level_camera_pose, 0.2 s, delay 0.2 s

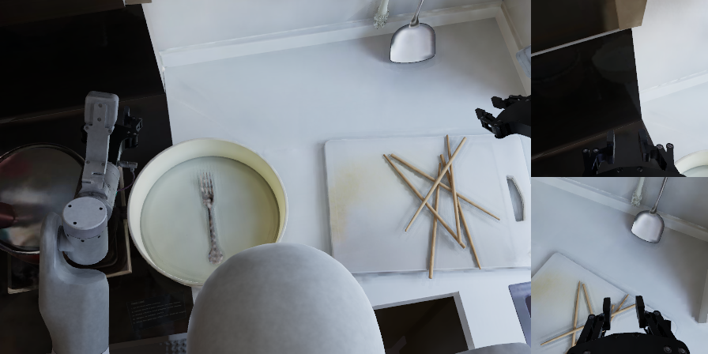R 378 953 561, -41 66 64, 81 -7 59, 29. L -250 953 551, -1 34 94, 99 13 -4, 29. Camera 1196, 0 91 42, 100 0 0
R595738390459566564581493559029 L438738388499534594599513496029

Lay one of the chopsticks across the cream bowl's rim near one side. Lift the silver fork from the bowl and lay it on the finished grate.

R591742389466578553564478574012 L446743381500548588591536481020
